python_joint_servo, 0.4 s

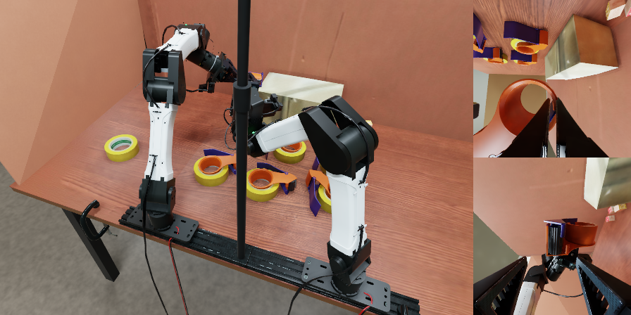R joints 61 107 64 53 41 93, 359 136 305, 94 30 13, 8 18 -98, 69. L joints 11 125 123 -68 55 -109, 494 203 251, 34 -77 -54, 93 37 6, 8. Camera -396 -123 733, 70 26 -67, 35 -94 0
right.servo_j([1.056, 1.871, 1.112, 0.927, 0.714, 1.616])
right.gripper.move(0.069)
left.servo_j([0.189, 2.187, 2.147, -1.189, 0.957, -1.909])
left.gripper.move(0.008)

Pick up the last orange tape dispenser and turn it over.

right.servo_j([0.980, 1.869, 1.086, 0.934, 0.550, 1.642])
right.gripper.move(0.070)
left.gripper.move(0.000)
